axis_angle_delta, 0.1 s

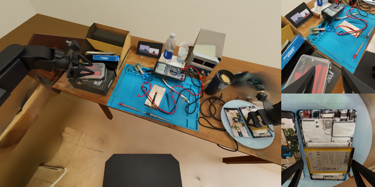R 392 -522 37, 0 -8 -100, 8 -99 8, 88. L 590 243 174, 25 -75 -61, -95 -31 0, 47. Base. Camera 219 28 600, 50 -1 -87, 0 -100 1

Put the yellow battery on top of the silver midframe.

right position: 0.0 0.2 0.5; rotation: 0.27 0.24 -0.93 0.7; gripper: 8.8
left position: 0.0 0.0 0.0; rotation: -0.09 0.63 -0.77 0.1; gripper: 4.8
base: 0.0 0.0 0.0
